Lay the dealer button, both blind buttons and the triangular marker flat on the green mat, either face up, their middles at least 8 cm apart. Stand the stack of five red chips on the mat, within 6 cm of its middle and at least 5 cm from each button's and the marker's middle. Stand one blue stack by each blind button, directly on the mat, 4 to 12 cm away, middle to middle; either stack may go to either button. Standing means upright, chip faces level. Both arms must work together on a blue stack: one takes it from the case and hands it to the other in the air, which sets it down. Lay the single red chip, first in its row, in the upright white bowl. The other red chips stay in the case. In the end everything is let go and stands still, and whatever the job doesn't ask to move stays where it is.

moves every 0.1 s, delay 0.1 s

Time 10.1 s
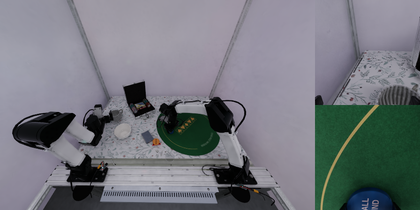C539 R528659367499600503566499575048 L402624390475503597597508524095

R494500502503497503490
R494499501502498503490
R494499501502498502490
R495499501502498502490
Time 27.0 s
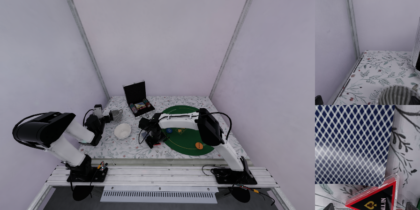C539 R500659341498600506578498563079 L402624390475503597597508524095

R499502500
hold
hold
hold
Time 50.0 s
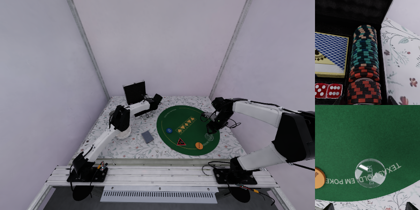C539 R597640354497600506586500551079 L482650440467555577583478551047

L501501498
L501501498
L501501498
L501501498
L501501498
L501501498
L500501498
L500501498499500500483
L500501498499500500483
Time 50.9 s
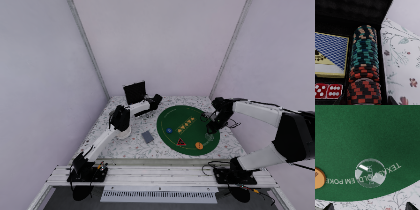C539 R597640354497600506586500551079 L482650440466554577583478552045

L501500499499500500489
L502500500500501499493
L502500500500501499493
L502500500500501499493
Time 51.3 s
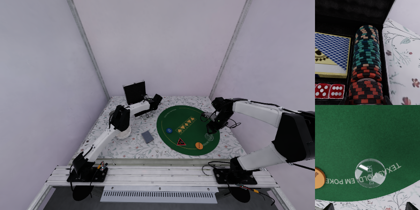C539 R597640354497600506586500551079 L482651440466554577583479552038

hold
hold
hold
hold
hold
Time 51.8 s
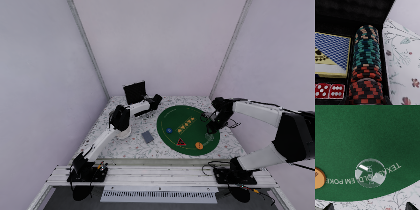C539 R597640354497600506586500551079 L482651440466554577583479552038

L502488498
L503476496
L505465485500505500490
L505453476500509501490
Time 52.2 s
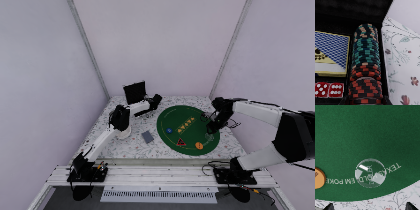C539 R597640354497600506586500551079 L482651439468556576583479551038

L505449473502511501490
L506445478506510501504
L502456493508505501500
L502467504509502500490
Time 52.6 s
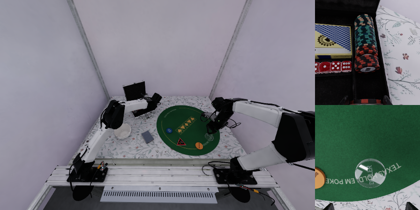C539 R597640354497600506586500551079 L485644428478562575589482541038

L500473510509499500490
L498476510509498501490
L497475510509497501504
L496475510509497501500
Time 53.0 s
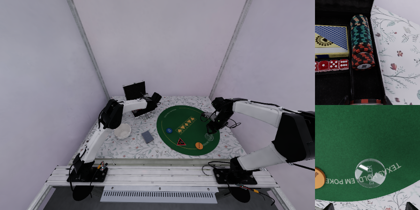C539 R597640354497600506586500551079 L486642428480562576590481539037

L496476509509497501490
L495478508508496501490
L495480506506496500490
L496484504504497500504
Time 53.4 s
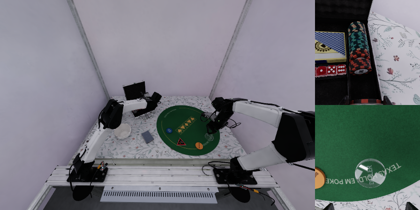C539 R597640354497600506586500551079 L486640429480558579590480538037

L498487503503498499500
L499490502502499499490
L499495501
hold
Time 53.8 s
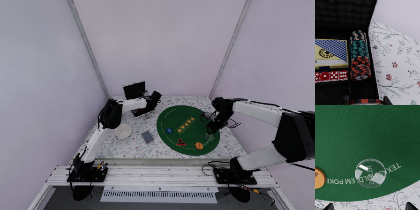C539 R597640354497600506586500551079 L485636430478555580590479539037

L500502500499500500504
L500503500
L500503500499500500490
L499506499
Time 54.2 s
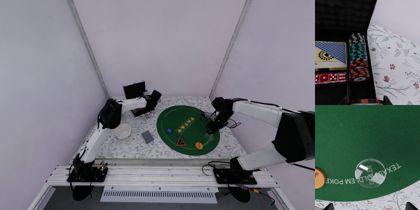C539 R597640354497600506586500551079 L485635431478555581589478539038

L499508499
L499507499498500501504
L499507499
L499507499498500501490
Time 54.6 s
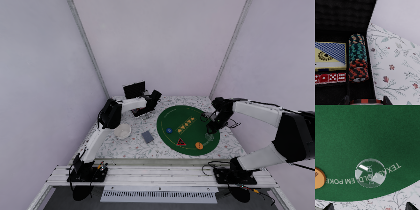C539 R597640354497600506586500551079 L485635431478555581589478539037

L499506499
L500506499
L500505500499500500504
L500505500
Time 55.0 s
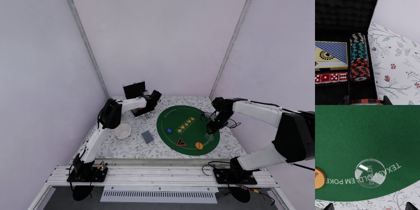C539 R597640354497600506586500551079 L485635430478555580589479539037

L501505500500500500490
L493502489495503500490
L486500477491505500490
L474495457483510501504
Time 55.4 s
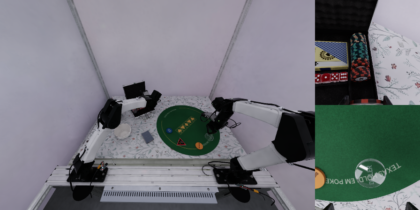C539 R597640354497600506586500551079 L484636429478556579590480539037

L465481443478513500500
L462470434475516498490
L461470429474518498490
L460485424470519500490
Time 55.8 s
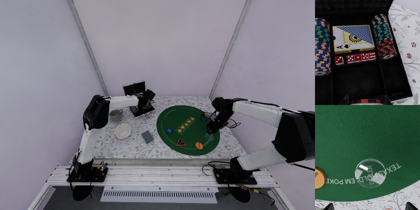C539 R597640354497600506586500551079 L473632415484571569593487535037

L459501419467520503504
L459511417465521504500
L457515414464522504490
L457514413464522503490
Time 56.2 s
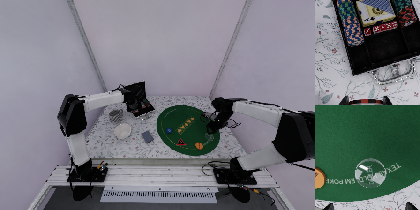C539 R597640354497600506586500551079 L460627395493586551597494523037

L457512413465522502490
L462512419467520502504
L466513424469519502500
L474513437474516501490
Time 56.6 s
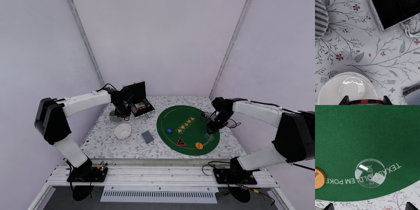C539 R597640354497600506586500551079 L447627375497597526600500509037

L480513447478514501490
L488510462485510500490
L494507473489508499504
L498506481492505499500
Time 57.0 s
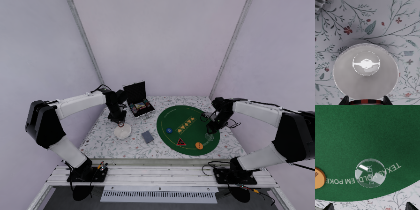C539 R597640354497600506586500551079 L441629364498599511600502500037

L499506484494504499490
L499506486495503500490
L499506486495503500490
L499505488496502500504
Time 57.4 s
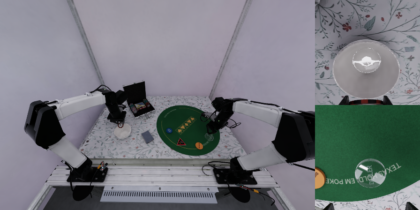C539 R597640354497600506586500551079 L441629362498600509600502497037

L500502491497502500500
L500501495498501500490
L501500498
hold
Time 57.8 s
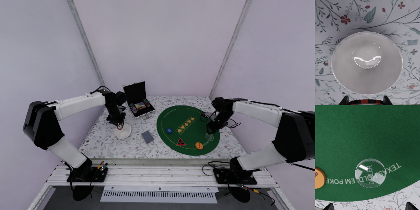C539 R597640354497600506586500551079 L441630360499600505600501496037

L501500500500500500504
hold
L500500501500500500490
L500512503
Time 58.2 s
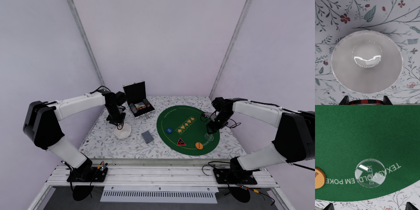C539 R597640354497600506586500551079 L441630360499600505600501496037

L501524505
L501539508500500500504
L504547513
L505545516503500499490
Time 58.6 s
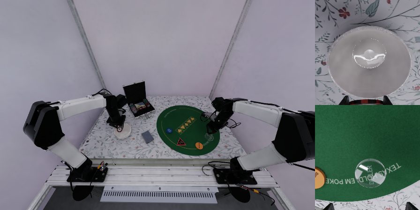C539 R597640354497600506586500551079 L440636358497600502600503495037

L506540517503499498490
L505530516504499498490
L505525515504499498504
L503522512503499498500
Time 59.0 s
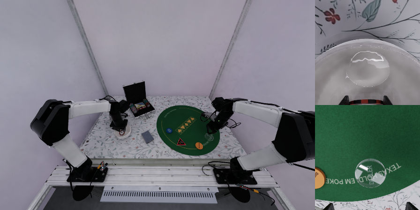C539 R597640354497600506586500551079 L441647359497600502600503495037

L502520510503499499490
L501514509
L501510508
L501508508501499499504
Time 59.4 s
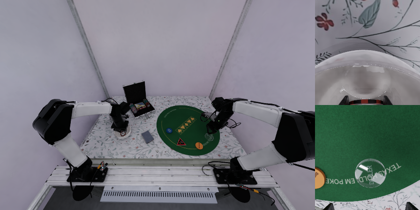C539 R597640354497600506586500551079 L441650360498600504600502495037

L500507506
L499507505500499500490
L499507505
L499507504
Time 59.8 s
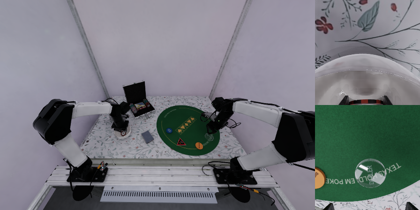C539 R597640354497600506586500551079 L441651361499600505600501495037

L500504503500500500504
L500502502
L500500501501500500490
hold
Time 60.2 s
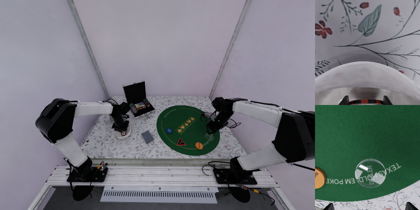C539 R597640354497600506586500551079 L441652362499600505600501496037

hold
L500499499500500500504
hold
L500499499500500500490
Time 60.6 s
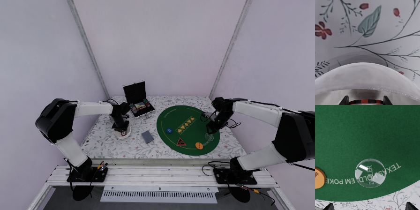C539 R597640354497600506586500551079 L441652362499600505600501496037

L500499499500500500514
L500499499500500500511
L500499499500500500509
hold
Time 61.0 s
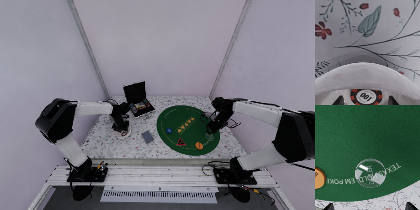C539 R597640354497600506586500551079 L441652362499600505600501496049

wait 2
L500484500
L500469500
L503444506503498501500
L506422514507496501500
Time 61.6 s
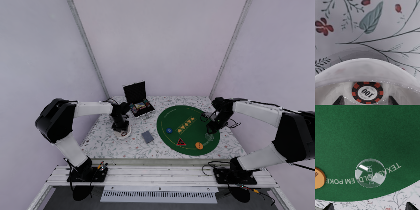C539 R597640354497600506586500551079 L441650362498600504600502496048

L512432533518489506500
L514454545525482511500
L515482553529476516500
L515496564533472518500
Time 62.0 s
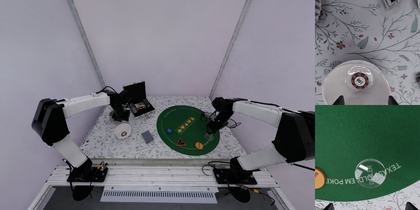C539 R597640354497600506586500551079 L446632371496598520600504503048

L517504577538470517500
L519504585543469516500
L520505583543472513500
L519507579542474511500
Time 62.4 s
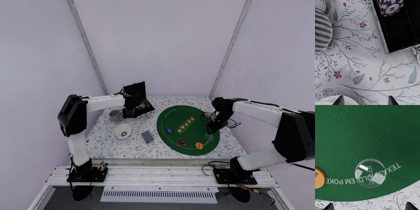C539 R597640354497600506586500551079 L452638388471587540595519527048

L513505563535480508500
L509500550529484506500
L505491533522489504500
L504485523517492502500
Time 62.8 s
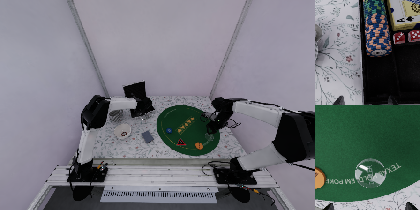C539 R597640354497600506586500551079 L456645404456572553587519546048

L503484515513495501500
L503487511510496501500
L503489510509497501500
L503490509508498501500
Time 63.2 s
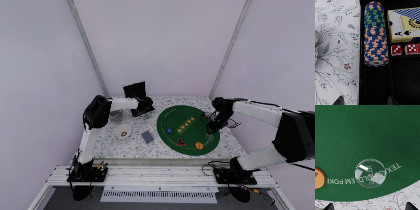C539 R597640354497600506586500551079 L456644407454568556585516550048

L503491508507498501500
L502495506505499501500
L500498504
L499501501
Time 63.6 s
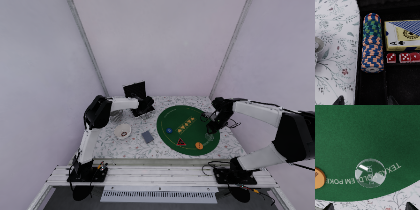C539 R597640354497600506586500551079 L457641409452564560584513553048

hold
L499502499
L499503498
L499503498
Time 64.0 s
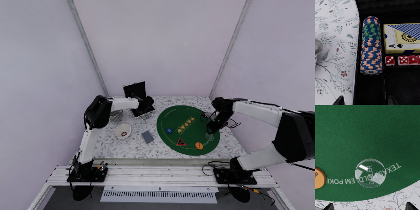C539 R597640354497600506586500551079 L457641409452563561584512553048

L499503498
L499502498
L499503498
L499502498
L494505508
L489507517
L486510526
L482511533
L486511531
L494509528500503497500
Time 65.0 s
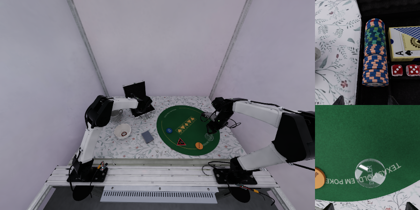C539 R597640354497600506586500551079 L452645414450563559583516554048

L502507520501504496500
L506507515501504496500
L505510511501503497500
L503514509500502497500
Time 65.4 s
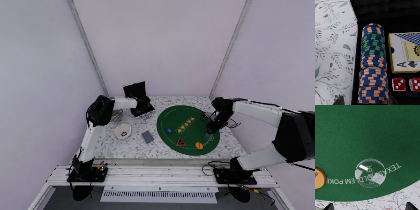C539 R597640354497600506586500551079 L451647419451563560584515553048

L501512506
L500510504
L499506503
L499505503
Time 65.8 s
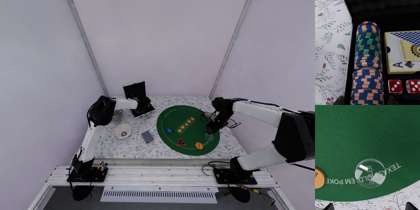C539 R597640354497600506586500551079 L452650420452562562584514552048

L499505502
L499505502
L498505502
L499504501
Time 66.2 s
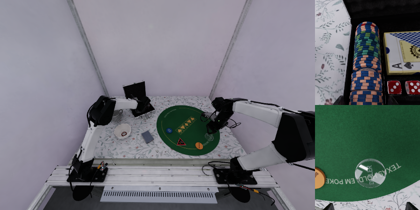C539 R597640354497600506586500551079 L451650421453563561584513552048

L500503500
hold
hold
hold
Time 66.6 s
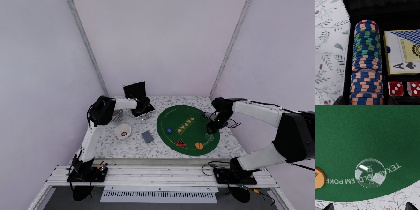C539 R597640354497600506586500551079 L451651421453564561585513552048

hold
L501499499500500500479
L501499500500500500479
L501499500500500500486
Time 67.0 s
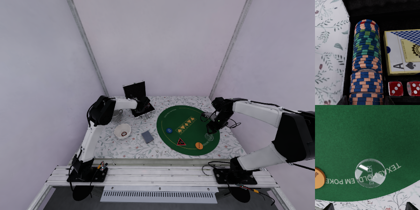C539 R597640354497600506586500551079 L451651421453564561585513551040

L500499500500500500489
L500499499500500501489
L500499500500500500489
L501488498
L503476496
L507465488
L511453481
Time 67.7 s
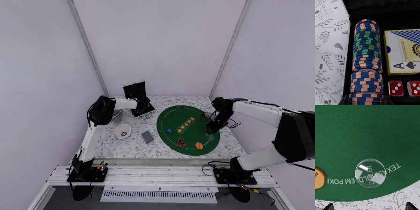C539 R597640354497600506586500551079 L451651421453565560585514551039

L513449479
L512445479503498499490
L507450488506497498490
L502458495507497497490
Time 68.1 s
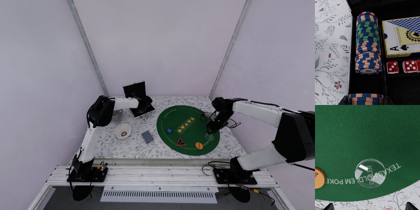C539 R597640354497600506586500551079 L455646414453567558586518548039

L498465499507497498490
L497468501507497498490
L497469502507497498490
L498469503507497498490
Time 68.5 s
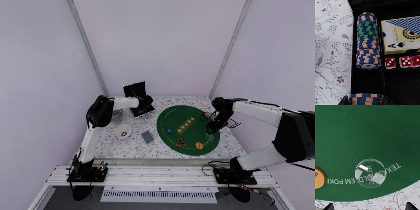C539 R597640354497600506586500551079 L456644413453567558585518549039

L498470503507498498490
L499475504506498498490
L499486503504499499490
L500497502
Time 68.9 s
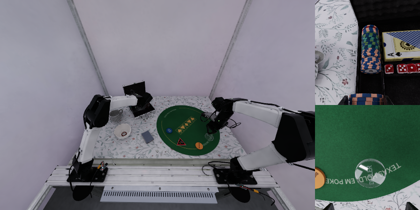C539 R597640354497600506586500551079 L456636413454565560585513551039

L500506500
L500508500
L500507500
L500507500
L500507500
L500507500
L500507500
L500507500
L500507500
R484496505498500506500 L511502492502507500490
R469492511496500512500 L521497484506515499490
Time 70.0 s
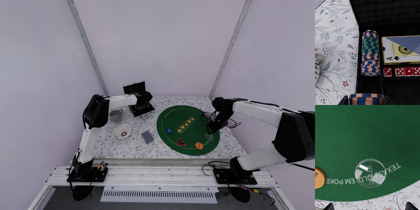C539 R597640354496600506586500551079 L456635414453564561585512552039

R444486521492499523500 L538487471512527497490
R426484525487499531500 L556465464519536492490
R413483525483498537500 L572446467525543486490
R408481522481499539500 L580441471528545483490
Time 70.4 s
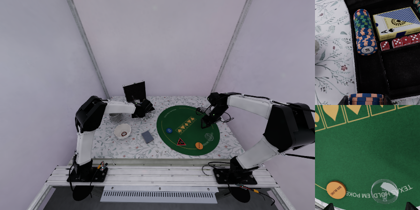C539 R583636363479598503584517552079 L462640401466561571594515532039

R406478520480499541500 L581451473527547483490
R404475519479499542500 L582461471526548485490
R404473519479499543500 L583466470525549486490
R405472519478499543500 L586463468526550484490
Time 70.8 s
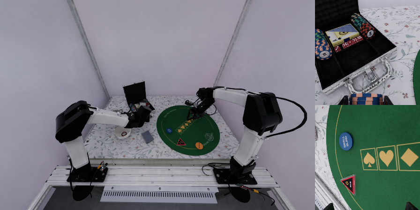C539 R558631374446584489570551550079 L480634390505547588600503493039

R412472517480499540500 L584458468526548483490
R418472518482498538500 L580458468525545483490
R435474515485499532500 L566466473521538486490
R448477512488499527500 L552474475517531489490
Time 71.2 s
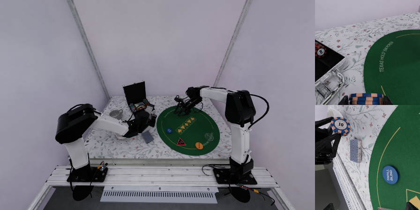C539 R534626381423559477548578540079 L500629382543530585589499455039

R467482505491499519500 L534478481513522491490
R479486502494499513500 L523478485510516492490
R486490500496499509500 L516480488507512493490
R489494499497498507500 L512484489506509494490
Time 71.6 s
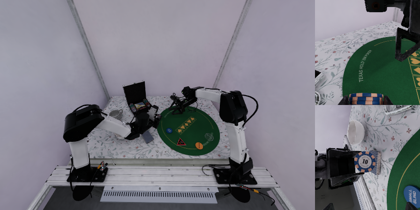C539 R526622383415546475536587534079 L508627380557521580581500442039

R491496498497498506500 L510487490505508495490
R491497497498498505500 L509488490504508495490
R493498497498498504500 L509490491503507496490
R495499498499499503500 L507490493503505497490
